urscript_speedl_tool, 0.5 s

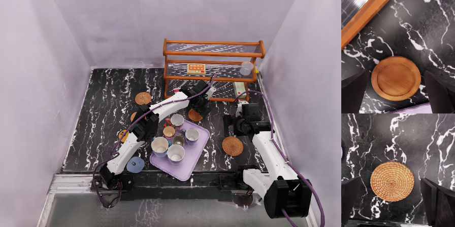R 295 844 413, -4 83 55, 100 0 8, 90. L 138 906 578, 39 84 37, 68 0 -73, 89. Camera 942, -2 85 52, 100 3 0

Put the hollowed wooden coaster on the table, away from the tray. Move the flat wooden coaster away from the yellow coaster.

speedl(in_tool([0.009, -0.012, 0.008, 0.01, -0.01, -0.03]), a=5) # right
rq_move(13) # right
speedl(in_tool([0.029, -0.034, -0.098, 0.05, -0.02, -0.09]), a=5) # left
rq_move(0) # left
